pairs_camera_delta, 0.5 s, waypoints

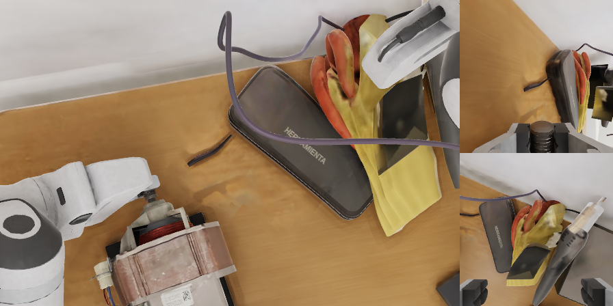R 222 -120 643, 2 22 97, 83 -55 11, 78. L -119 48 843, 79 -17 59, 51 -35 -79, 19. Camera 913, 0 -20 -98

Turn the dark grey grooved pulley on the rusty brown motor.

L: position x=+0 y=+0 z=-2 rotation rx=+0.1 ry=-0.4 rz=+0.1 grip=+24
